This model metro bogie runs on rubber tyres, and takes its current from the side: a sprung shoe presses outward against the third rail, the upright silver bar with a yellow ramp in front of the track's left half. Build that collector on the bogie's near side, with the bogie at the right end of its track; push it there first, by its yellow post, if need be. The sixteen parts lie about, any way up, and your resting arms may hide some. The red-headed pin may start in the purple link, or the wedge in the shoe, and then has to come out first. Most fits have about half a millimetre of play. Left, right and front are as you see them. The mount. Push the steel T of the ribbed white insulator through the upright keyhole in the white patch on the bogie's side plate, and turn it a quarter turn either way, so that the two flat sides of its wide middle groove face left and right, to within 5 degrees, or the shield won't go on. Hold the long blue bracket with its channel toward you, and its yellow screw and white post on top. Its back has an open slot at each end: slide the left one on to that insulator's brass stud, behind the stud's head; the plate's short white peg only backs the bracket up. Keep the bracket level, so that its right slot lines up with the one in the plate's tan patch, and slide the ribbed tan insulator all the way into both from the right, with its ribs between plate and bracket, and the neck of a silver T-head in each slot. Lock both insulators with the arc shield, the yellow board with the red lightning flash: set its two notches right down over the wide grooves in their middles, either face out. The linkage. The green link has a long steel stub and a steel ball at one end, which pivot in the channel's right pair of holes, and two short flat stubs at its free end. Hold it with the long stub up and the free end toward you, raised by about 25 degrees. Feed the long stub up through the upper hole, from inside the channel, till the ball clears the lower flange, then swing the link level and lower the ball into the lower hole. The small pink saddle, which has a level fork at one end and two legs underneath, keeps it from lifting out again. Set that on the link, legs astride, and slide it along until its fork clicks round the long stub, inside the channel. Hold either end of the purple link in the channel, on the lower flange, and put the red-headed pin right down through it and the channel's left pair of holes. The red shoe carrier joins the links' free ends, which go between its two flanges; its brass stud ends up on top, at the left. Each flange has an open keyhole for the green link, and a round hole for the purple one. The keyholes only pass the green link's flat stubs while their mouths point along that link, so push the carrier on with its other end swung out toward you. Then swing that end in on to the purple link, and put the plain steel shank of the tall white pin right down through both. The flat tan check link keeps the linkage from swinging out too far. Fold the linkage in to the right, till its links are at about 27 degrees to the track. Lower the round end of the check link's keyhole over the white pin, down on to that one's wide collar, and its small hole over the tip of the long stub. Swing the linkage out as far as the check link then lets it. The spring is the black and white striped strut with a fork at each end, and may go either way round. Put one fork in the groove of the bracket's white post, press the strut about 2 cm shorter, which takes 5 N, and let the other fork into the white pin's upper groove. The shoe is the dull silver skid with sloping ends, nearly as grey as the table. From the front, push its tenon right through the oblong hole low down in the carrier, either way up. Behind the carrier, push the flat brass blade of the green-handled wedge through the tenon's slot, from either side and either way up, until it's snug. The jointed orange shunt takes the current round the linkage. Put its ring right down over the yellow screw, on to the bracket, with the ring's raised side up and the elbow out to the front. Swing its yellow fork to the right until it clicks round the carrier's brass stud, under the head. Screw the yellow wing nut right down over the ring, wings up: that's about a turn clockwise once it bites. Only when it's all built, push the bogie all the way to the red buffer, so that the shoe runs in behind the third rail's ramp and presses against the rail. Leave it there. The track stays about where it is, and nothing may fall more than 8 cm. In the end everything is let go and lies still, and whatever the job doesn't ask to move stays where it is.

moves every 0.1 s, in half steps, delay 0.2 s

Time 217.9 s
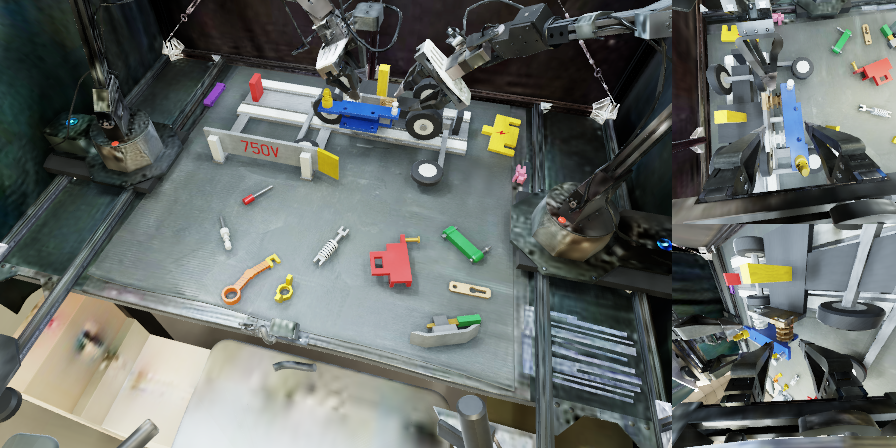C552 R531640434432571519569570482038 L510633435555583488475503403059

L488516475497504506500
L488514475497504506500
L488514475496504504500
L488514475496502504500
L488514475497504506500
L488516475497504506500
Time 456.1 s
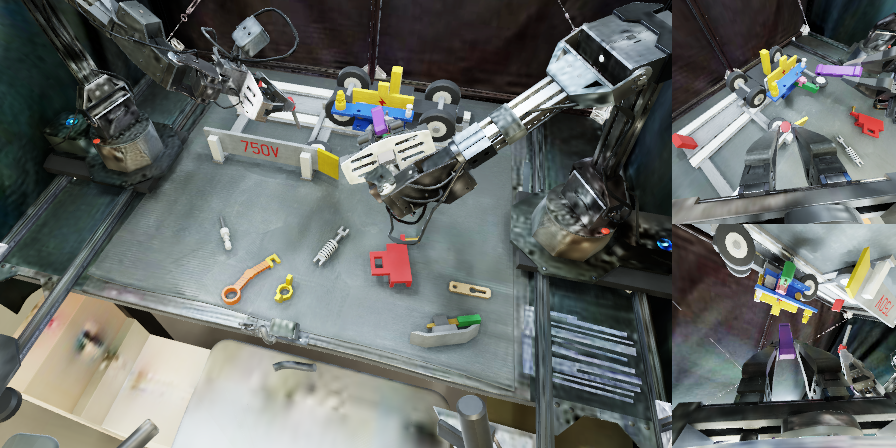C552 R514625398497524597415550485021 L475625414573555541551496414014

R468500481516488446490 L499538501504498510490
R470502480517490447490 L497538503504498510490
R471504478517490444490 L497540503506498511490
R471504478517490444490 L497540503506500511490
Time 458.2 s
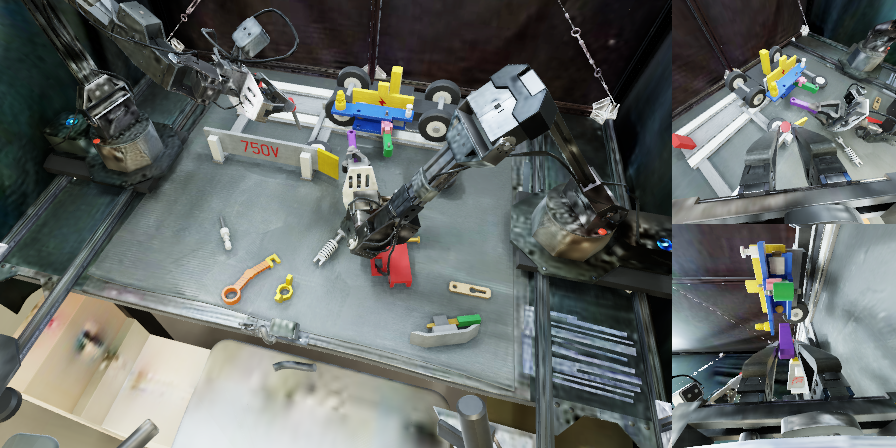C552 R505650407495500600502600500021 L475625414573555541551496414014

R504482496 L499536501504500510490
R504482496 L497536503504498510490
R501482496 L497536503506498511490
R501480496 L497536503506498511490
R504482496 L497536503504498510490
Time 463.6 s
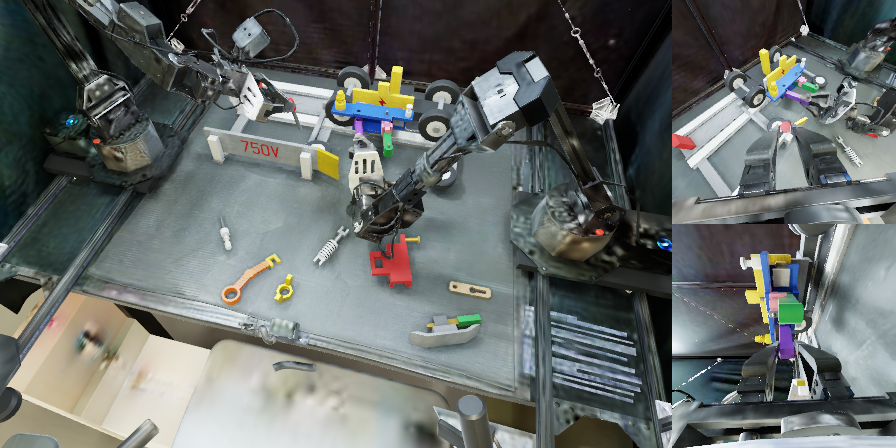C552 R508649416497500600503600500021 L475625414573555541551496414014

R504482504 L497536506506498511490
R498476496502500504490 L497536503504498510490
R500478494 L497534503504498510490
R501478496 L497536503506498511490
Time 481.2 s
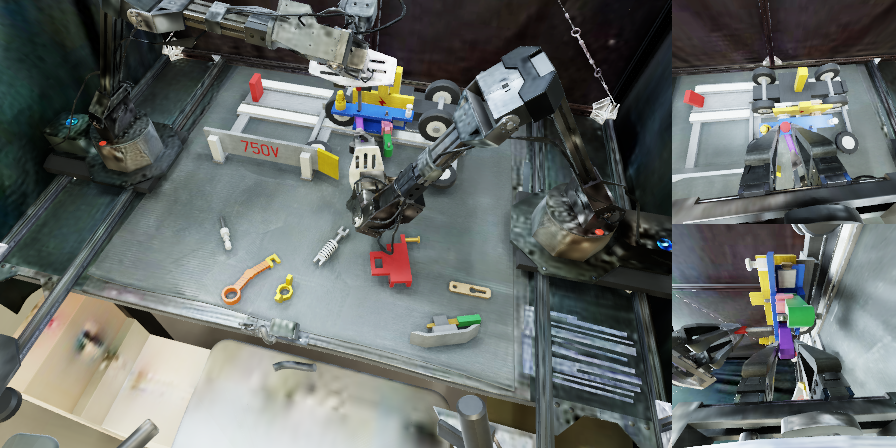C552 R509646416498499600502600501021 L507625429516571569597500477014

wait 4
R500500506 L500500500
R502500510 L500502500
R502500507 L500502503
R502500507 L501506501
R500498503 L500506503
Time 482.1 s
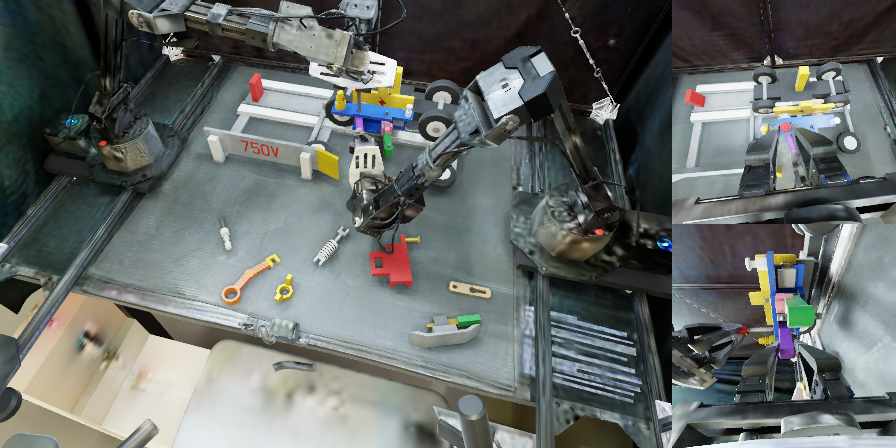C552 R509646417497499600502600501021 L507626429516571569597501477014

R497498497 L500508500
L500512500
L499512499499502501490
L499512499
L499510501
L500510500
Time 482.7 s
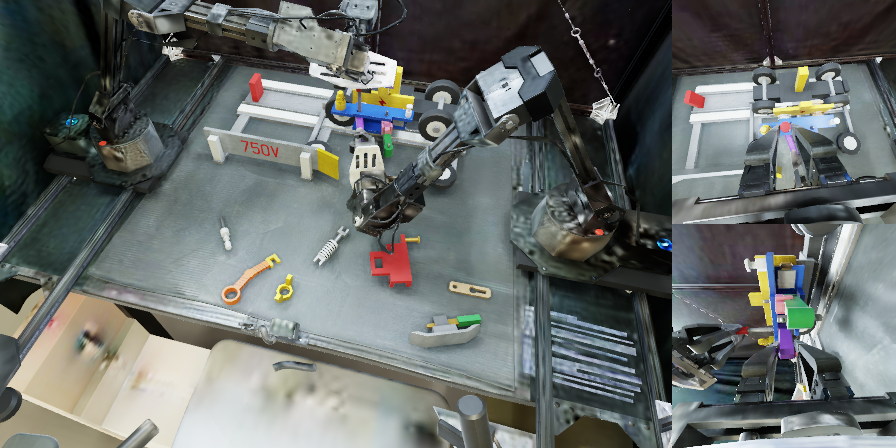C552 R509647417498499600502600501021 L507626430516570569597501476014

L500512500
L500512500
L499512501
L499510499
L499512501
L499512499
L500508500
L500510500
L499512499
L499512501
L499512501
L499512501
L499512499
L499510499
L500512500
L500512500
L499512501
R499500501 L500508500
L501502501497498500490
L504504498
L504504498496500499490
L504502496
L503502494
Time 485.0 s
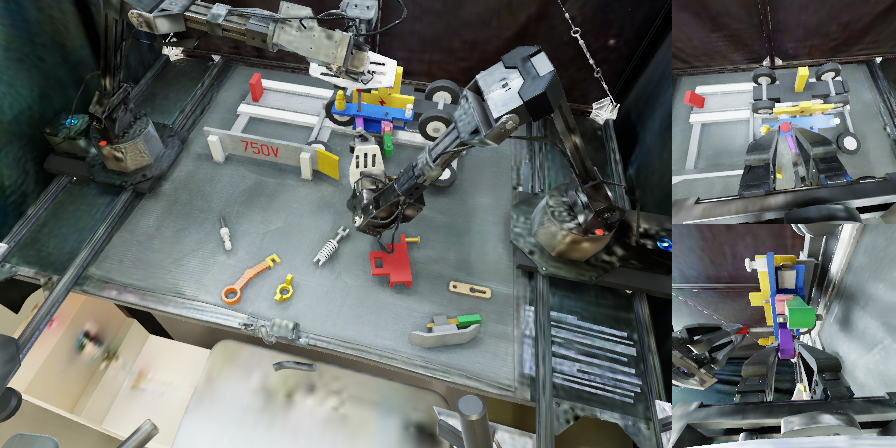C552 R509646417498499600502600501021 L507626430516570569597501477014

L500504494
L499502499497498500490
hold
L501502501
L504500498
L504502496497500497490
L503502497
L500504497
L497506497499500501490
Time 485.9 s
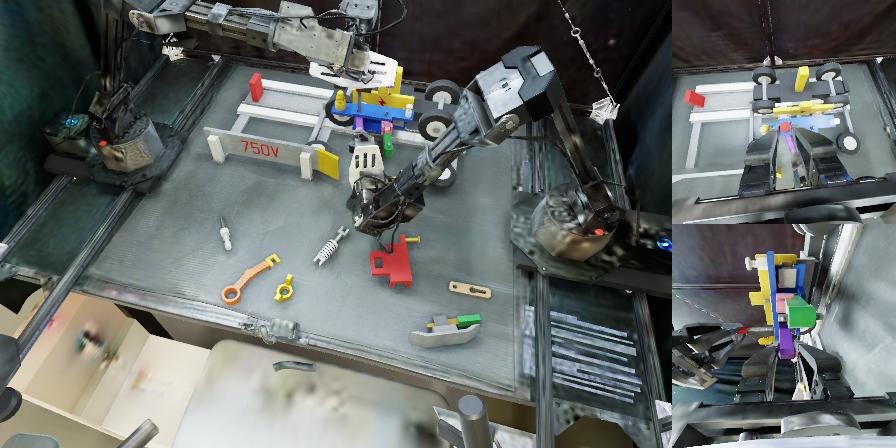C552 R509646417497499600502600501021 L508626430516571569597500477014

L494512500
L494510500
L496508499
L496510499
L496508499
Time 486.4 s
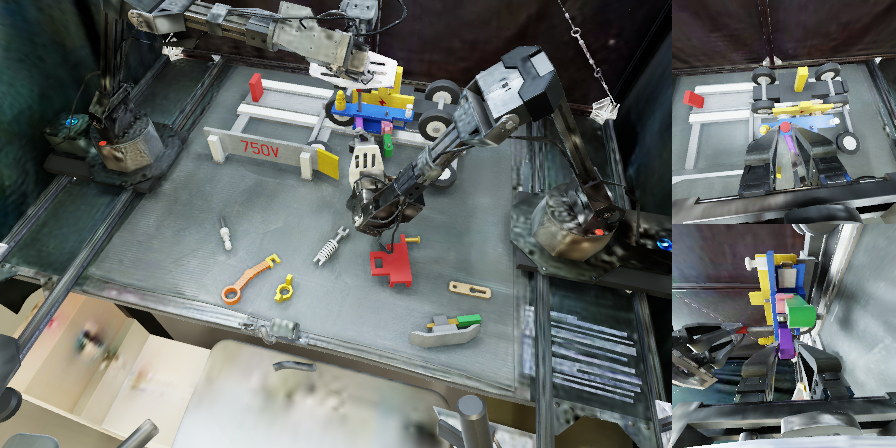C552 R509646417497499600502600501021 L508626430517570569597500476014

L496508499
L496508499
L496508499
L496508499
L496508499
L497508497
L496508499
L497508500
L496510499
L496508499
L497508500
L497508497
L497508500
L496508499
L497508500
L499498499
L503488497500500500490
L503492497
L504492498
L503496497
L500498497
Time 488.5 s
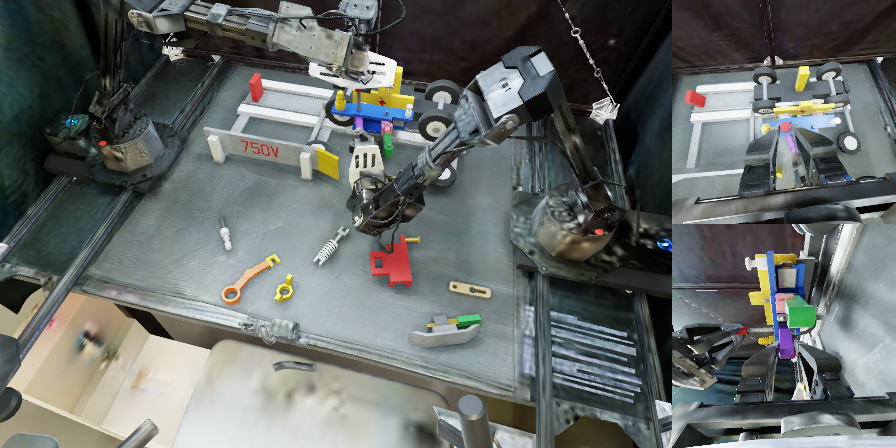C552 R509646417497499600502600501021 L507626429516570569597501477014

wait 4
L500502500499502501490
L501506499
L500506497
L500508497
L501510499
L500512500
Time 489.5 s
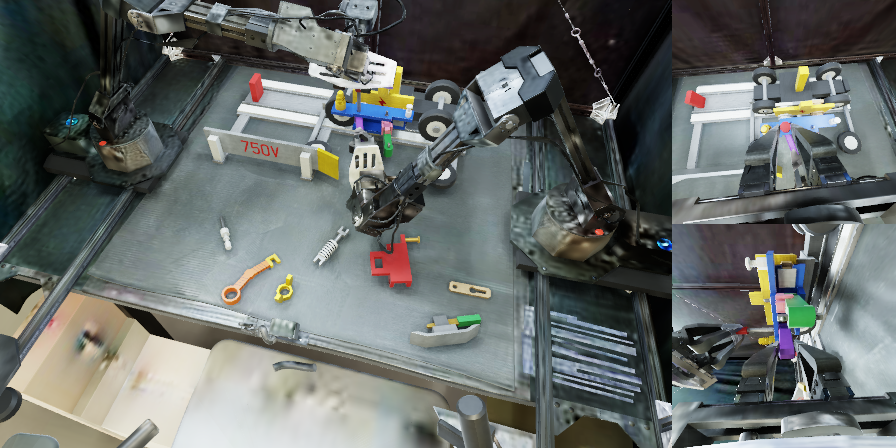C552 R509646417497499600502600501021 L507626429516570569597501476014

L499514501
L501514499
L500514500
L499514499
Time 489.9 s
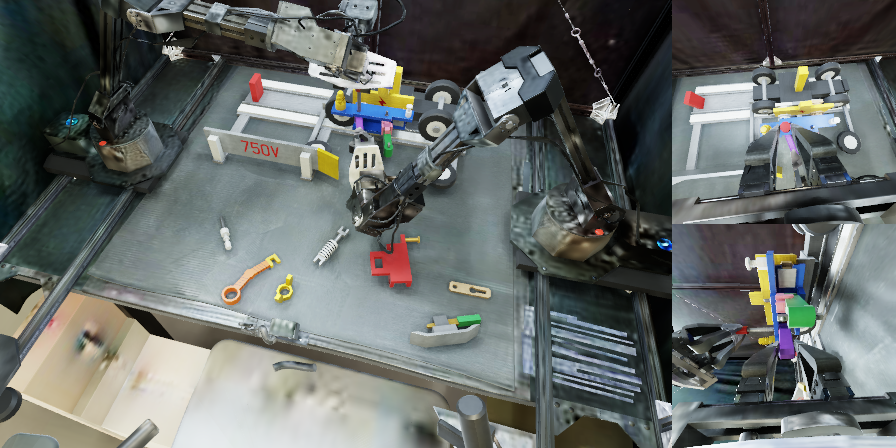C552 R509646417497499600502600501021 L507626429517570569597501476014

L500512500
L500512497
L500512500
L501512499
L501514499
L500514500
L500512500
L500512500
L499512499
L501512499
L501512499
L500514500
L500514500
L500512500
L500512500
L500512500
L500514500
L500512497
L500512500
L504508493499500499490
L508502488
L505504489
L501506487499500501490
L501504490
L503506494
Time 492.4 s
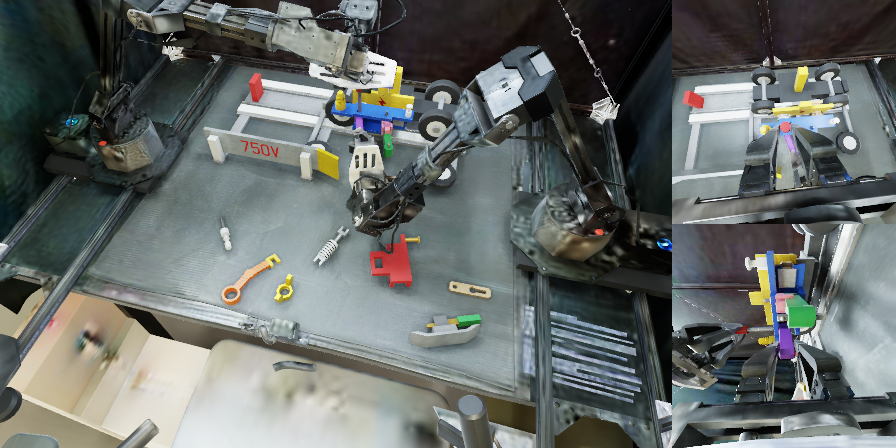C552 R509646417497499600502600501021 L507626429517570569597500476014

L507506493
L508504491499502499490
L505504489
L504506484
L503502489499502501490
L500506492
L500504492
L504504490
L500508494
L497512497499500504490
L497512497
L498510496
L497510497
L498510496
L498510496
L497512497
L498512496
L498512496
L497512497
L498512496
L498512496
L498512496
L497512497
L498510496
L498512496
L498512493
L496512490
L494512494
L491512497500498506490
L494510500
L500510500500500503490
L501512496
L503512491499502501490
L498512490499502504490
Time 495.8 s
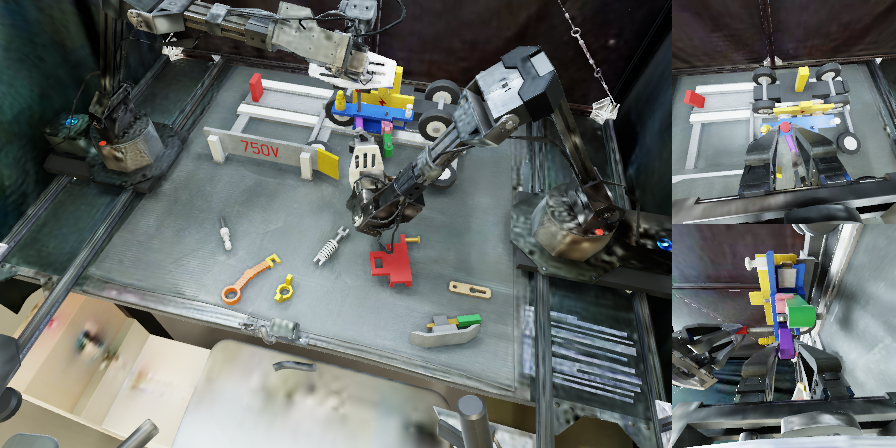C552 R509646417497499600502600501021 L507626429516570570597500477014

L493512490
L494512497
L496512502499498504490
L499512499
L500512494499500504490
L498512493
L497512494
L498512493
L498514496
L498512496
L500512494
L498514496
L498512493
L498512496
L498512496
L498512493
L498512493
L498512493
L498512496
L497512494
L496512490
L496512496
L497512500
L500512497
L504512493499502501490
L501512490
L498514487499502504490
L494514492
L494512494499500504490
L498514496
L501512499
L500512494
L498512493
L498514493
L498514493
L498514493
L498514493
L498512493
L500514492
L500514492
L498514493
L498512493
L498514493
L500514492
L500514492
L498514493
L498512493
L500514492
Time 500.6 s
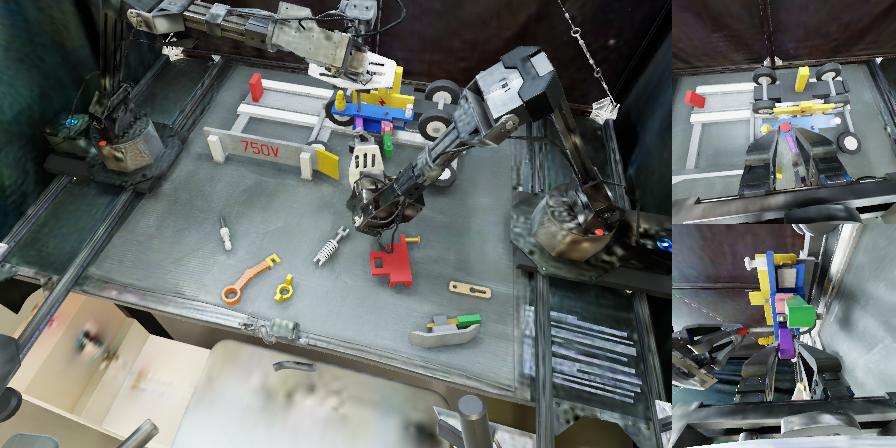C552 R509646417497499600502600501021 L507626430516570570597501476014

L498514493
L498514493
L497512494
L496514496
L497514494
L503512497499500501490
L501514490
L500514486497502503490
L497512489
L493514490499500507490
L497512494
L497514497499500504490
L503514494499502501490
L505514491
L503512491
L498514493
L498514493
L498512493
L500512492
L498512493
L498512493
L500514492
L500512492
L500512492
L498514493
L498514493
L498514490
L500512492
L500512492
L498512493
L498512490
L500512492
L500512492
L500512492
L498514493
L501504493
L504496493499500499490
L503492497503500503490
L506486500507500504490
L501490501507500504490
L500494503
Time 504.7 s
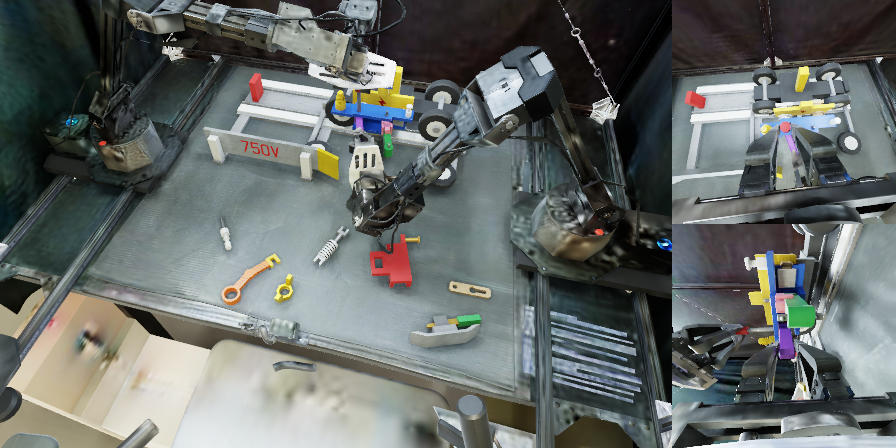C552 R509646417497499600502600501021 L507626429515569570597502476014

L503494506
L502494504
L502494504
L502494504
L502496504
L502496504
L502494504
L502494504
L500494503
L502494504
L502494504
L502494504
L502494504
L504492504
L509490503
L509488503
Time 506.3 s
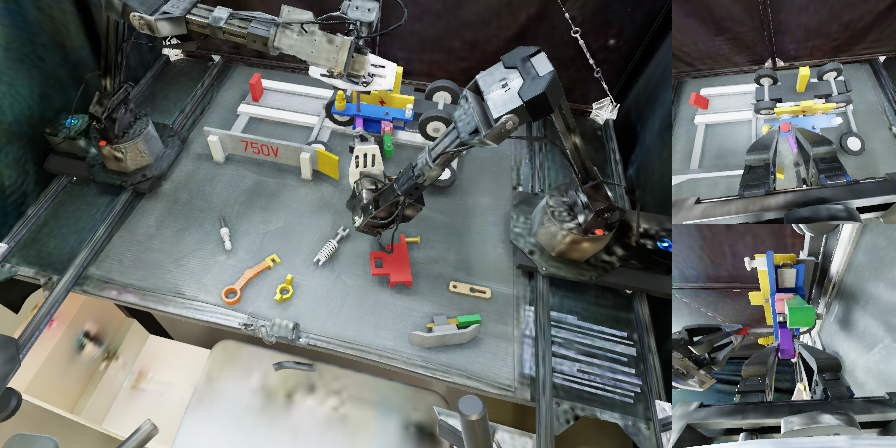C552 R509646417497499600502600501021 L507626430515568571597504476014

L507488501
L501490501
L499494504
L499494501
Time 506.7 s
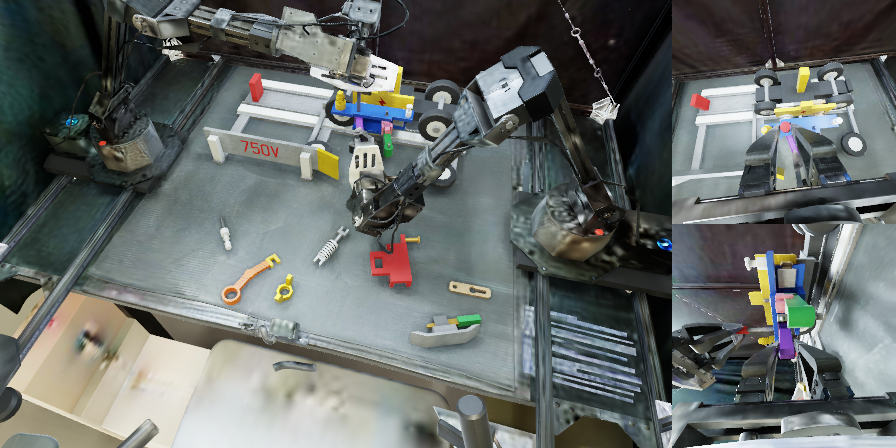C552 R509646417497499600502600501021 L507626430514568572597505476014

L500492503
L497490503
L499490501
L499490501
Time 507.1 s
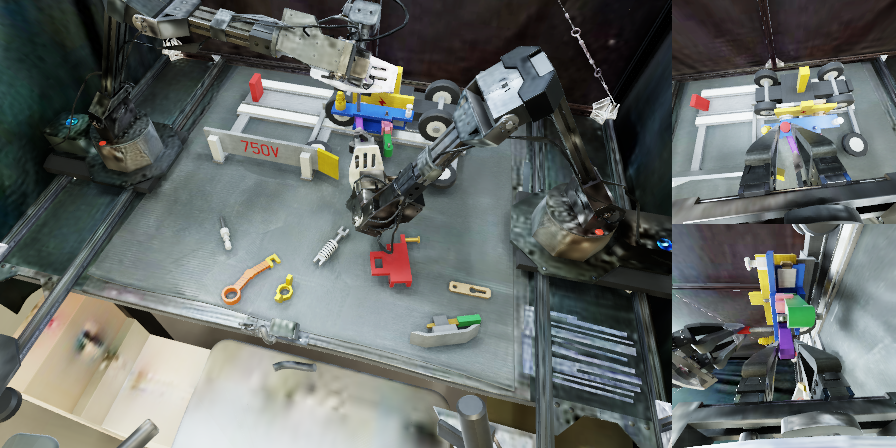C552 R509646417497499600502600501021 L507627430514568572597505476014

L499486501
L499488501
L500488500
L499488501
L499486501
L499488501
L499486501
L499488501
L500486500
L499488501
L500488500
L499488501
L499488501
L500488500
L499486501
L500488500
L499488501
L500486503
L500486500
L499488501
L502472507497498494490
L506456511497496489490
L506458511497496489490
L504460507498498490490
L503472506498498493490
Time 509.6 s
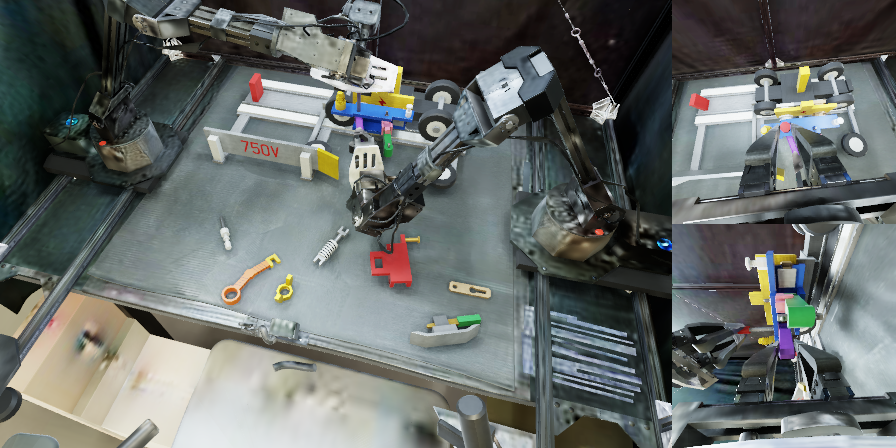C552 R509646417497499600502600501021 L507626430514568572597504477014

L502480504498500496490
L500482503500500497490
L500488503
L497492500501500499490
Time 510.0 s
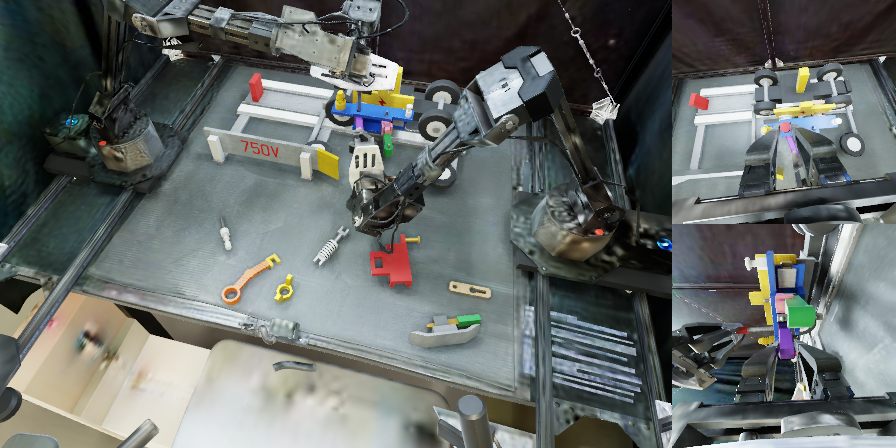C552 R509646417497499600502600501021 L507626430514569571597504476013

L499494501501500501490
L499492504
L499492501
L500494503
L500494503
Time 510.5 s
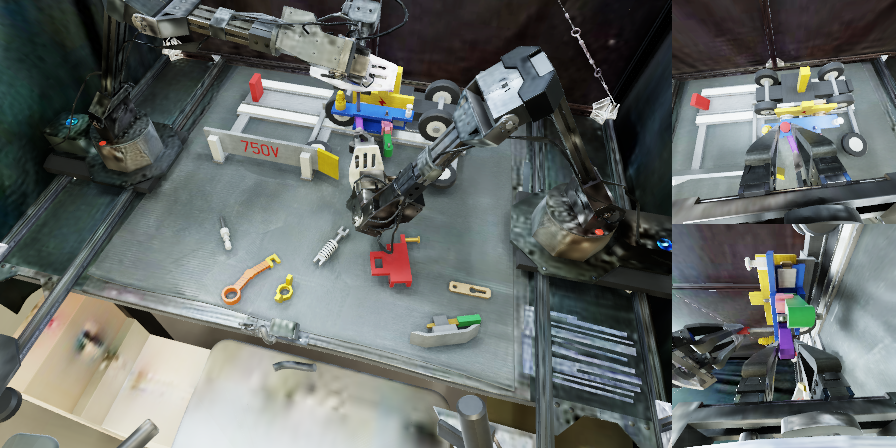C552 R509646417497499600502600501021 L507626430514568572597505476013

L500492500
L501492501
L501492501
L501494501
L501494501
L501494501
L501492501
L501492501
L501492501
L501492501
L501494501
L506488497501502499490
L511486494503502497490
L511488494
L507494496
L506496497
L506496500
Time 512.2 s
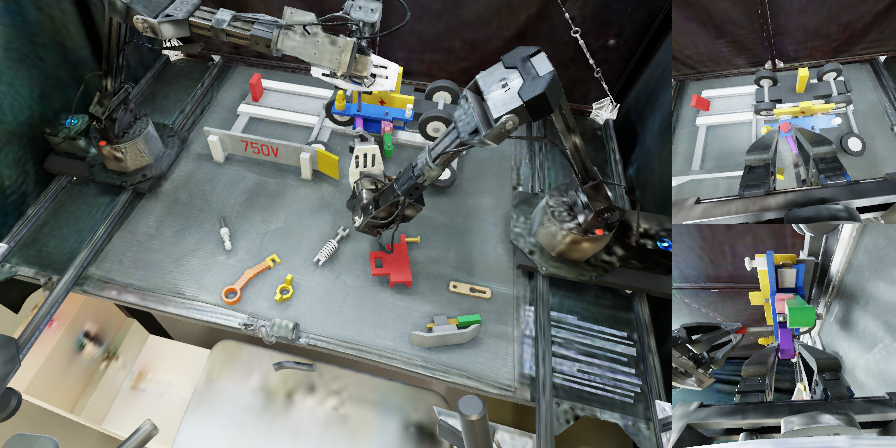C552 R509646417497499600502600501021 L508626429514568572597505476013

L506498497
L506500497
L504498498
L504498498
L501500501501500501490
L499506504
L497506503
L500506503
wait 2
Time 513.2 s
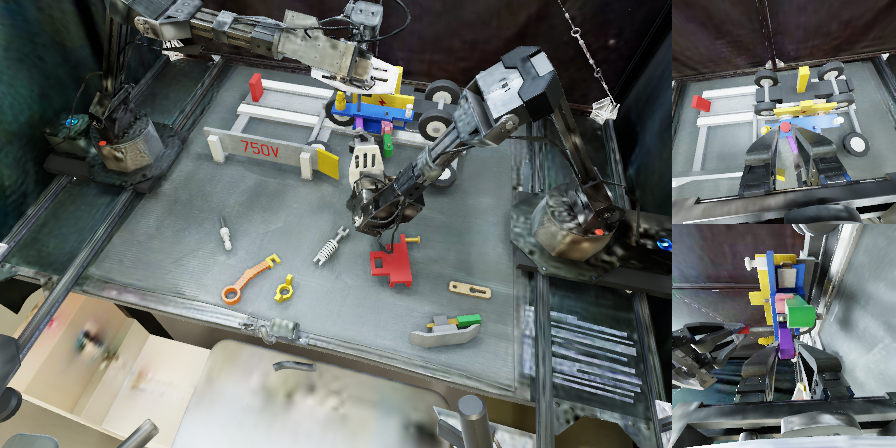C552 R509646417497499600502600501021 L507627430514567573597507476013

hold
L497504503500498500490
L497510503
L499512504
L500514506
L500516506
L501518501
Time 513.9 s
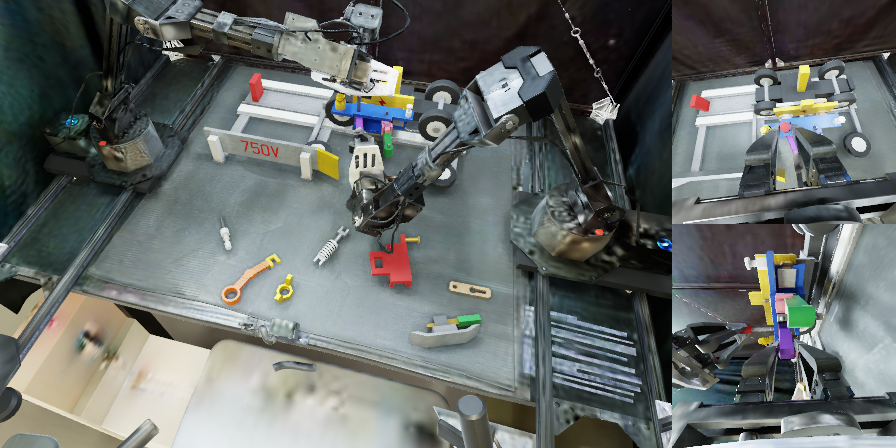C552 R509646417497499600502600501021 L507629430514567573597507476013

L499518501
L499516501
L500510503
L500506503
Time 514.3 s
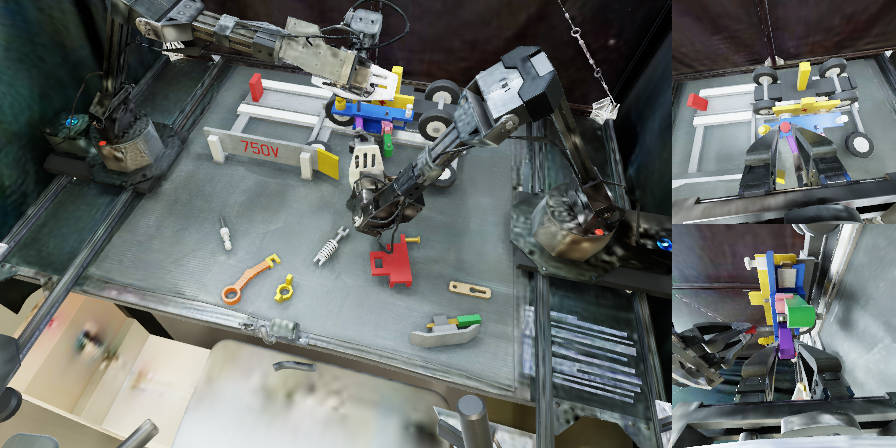C552 R509646417497499600502600501021 L507631430514567573597507476013

hold
hold
hold
hold
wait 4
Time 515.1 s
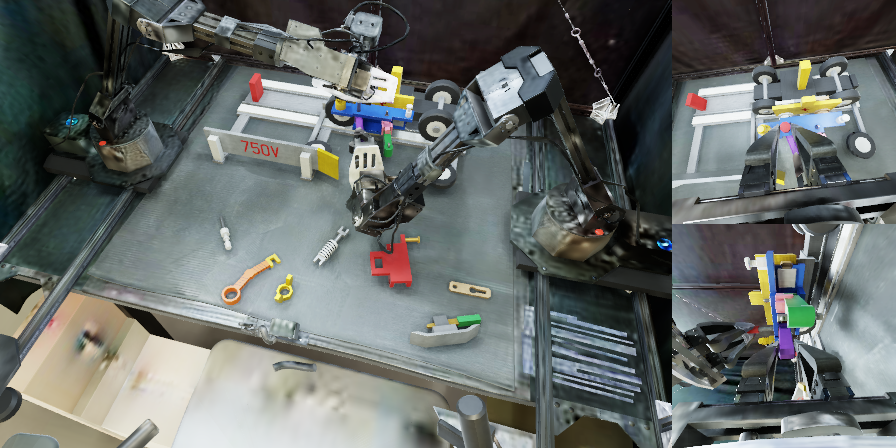C552 R509646417497499600502600501021 L508631430513568573597507476013

hold
hold
hold
hold
hold
L499500501
L497502500
L499504501
L501504499
hold
L500504500
L500504500
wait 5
L499506501
L500510503
L500514500
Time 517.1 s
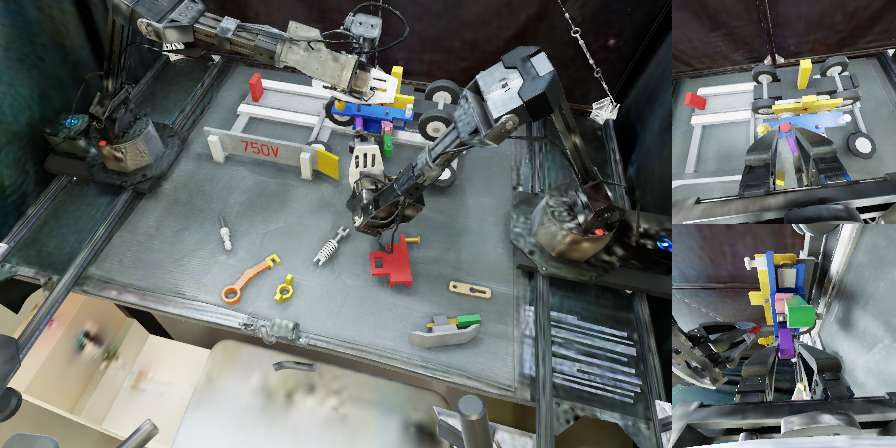C552 R509646417497499600502600501021 L507632430513568573597507476013

L500514500
L500514500
L497514500
L499510501
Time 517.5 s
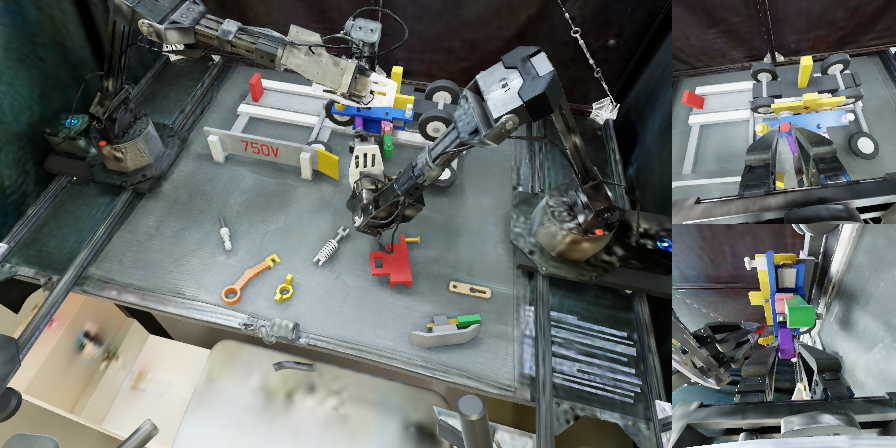C552 R509646417497499600502600501021 L507635430513568572597506476013

L500510500
L500508500
L501504501
hold
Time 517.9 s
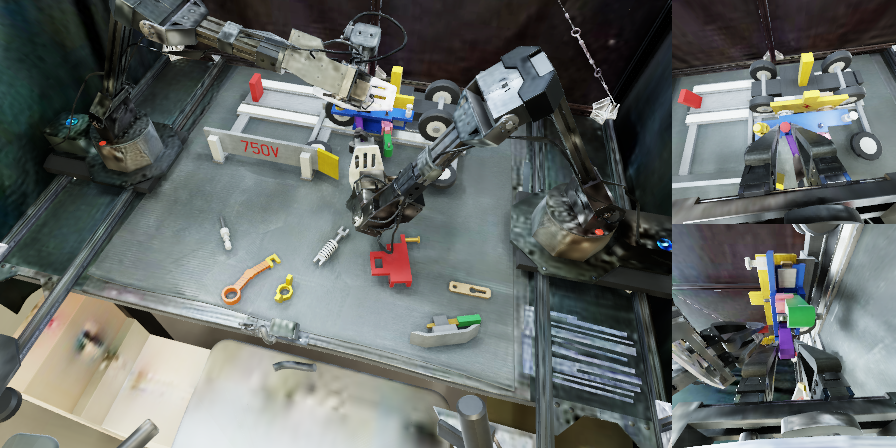C552 R509646417497499600502600501021 L508637430513568572597507476013

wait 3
L501502501
L500506500
L500510500
L499512499
L500514500
L499512501
